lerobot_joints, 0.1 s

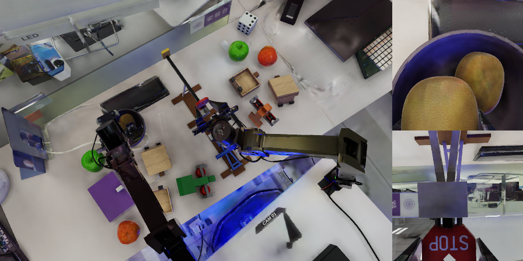R joints 39 112 79 4 42 -158, 492 -63 152, 91 -11 -40, 13 99 2, 45. L joints -7 145 139 -49 2 3, 618 216 70, 52 -10 -85, -18 -98 1, 56. Camera 277 158 1062, 17 -16 -97, -63 -77 1
{"right_j1.pos": 38.8, "right_j2.pos": 111.5, "right_j3.pos": 79.0, "right_j4.pos": 3.8, "right_j5.pos": 41.6, "right_j6.pos": -157.8, "right_grip.pos": 54, "left_j1.pos": -6.9, "left_j2.pos": 145.2, "left_j3.pos": 139.1, "left_j4.pos": -48.7, "left_j5.pos": 2.2, "left_j6.pos": 2.9, "left_grip.pos": 66}

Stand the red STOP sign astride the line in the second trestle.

{"right_j1.pos": 38.8, "right_j2.pos": 111.8, "right_j3.pos": 79.1, "right_j4.pos": 3.7, "right_j5.pos": 41.3, "right_j6.pos": -157.7, "right_grip.pos": 6, "left_j1.pos": -6.9, "left_j2.pos": 145.2, "left_j3.pos": 139.1, "left_j4.pos": -48.7, "left_j5.pos": 2.2, "left_j6.pos": 2.9, "left_grip.pos": 24}
